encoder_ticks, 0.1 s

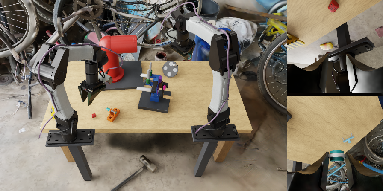R joints 23 105 96 -66 15 -24, 361 -237 625, 33 -14 -93, 65 -68 34, 33. L joints -26 91 59 -73 1 15, 154 261 538, -24 9 -97, -65 -76 9, 36. Camera -578 26 1402, 66 -3 -75, -4 -100 0
2315,3238,3141,1294,2223,1777,33,1748,3087,2718,1222,2062,2221,36

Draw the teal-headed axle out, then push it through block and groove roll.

2434,3208,3171,1428,2226,1869,0,1882,3208,2781,1244,2164,2055,36
